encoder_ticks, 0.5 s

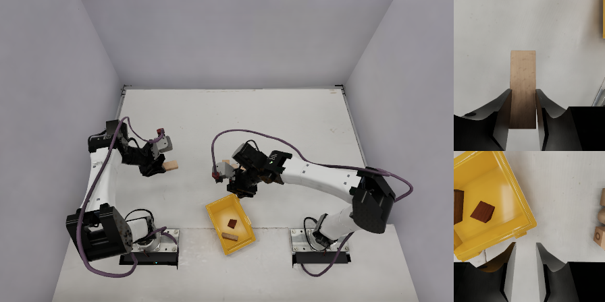R joints 55 85 58 -37 -18 -24, 145 -20 113, -4 52 -85, 100 -1 -6, 25. L joints 12 69 58 -68 45 79, 226 260 168, 26 -65 -71, -92 -38 1, 30. Camera -169 29 963, 50 0 -87, 0 -100 0
2676,3017,2713,1625,1840,1780,25,2189,2834,2706,1280,2558,2948,30

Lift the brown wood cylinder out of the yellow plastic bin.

2850,2956,2670,1631,1985,2002,26,2189,2834,2706,1280,2558,2948,0
